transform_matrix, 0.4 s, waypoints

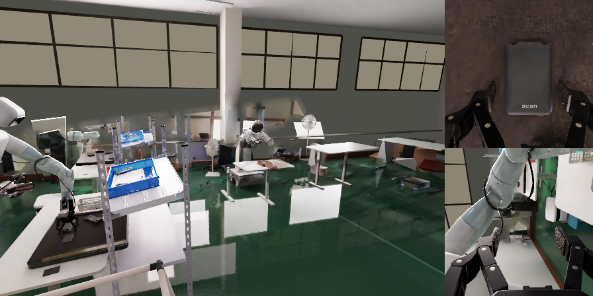R 221 -96 460, 5 99 -16, 0 -16 -99, 68. L 370 -17 41, 5 -43 -90, -100 -5 -3, 73. Camera 898 -1632 938, 32 92 -21, 95 -33 0
right matrix: 0.999 0.001 0.051 0.221 -0.050 -0.163 0.985 -0.096 0.009 -0.987 -0.162 0.460; gripper: 0.068
left matrix: 0.033 -0.998 0.053 0.370 -0.899 -0.053 -0.435 -0.017 0.436 -0.033 -0.899 0.041; gripper: 0.073

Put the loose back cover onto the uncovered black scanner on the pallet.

right matrix: 0.999 0.001 0.051 0.221 -0.050 -0.164 0.985 -0.096 0.009 -0.986 -0.164 0.460
left matrix: 0.031 -0.998 0.054 0.368 -0.898 -0.052 -0.437 -0.019 0.439 -0.035 -0.898 0.040; gripper: 0.062
